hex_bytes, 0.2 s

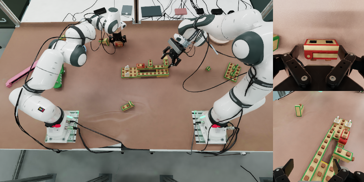R 190 944 659, -61 72 -34, -48 1 88, 88. L -184 1079 958, -1 100 -1, 100 1 1, 87. Camera 1087, -2 91 42, 100 2 0

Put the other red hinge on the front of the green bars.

80080080080080080002F8088097F87F98067F87B6
